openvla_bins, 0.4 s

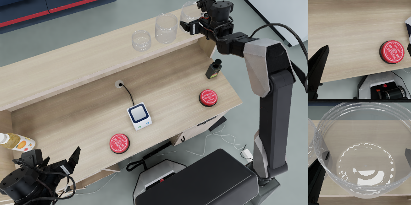R 164 -360 709, -40 -66 64, 90 -40 14, 97. L -315 180 565, -12 -43 90, 94 -34 -4, 106. Camera 846, 0 -41 -91

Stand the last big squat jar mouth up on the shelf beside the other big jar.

128 122 141 125 127 131 135 117 139 122 131 109 129 255
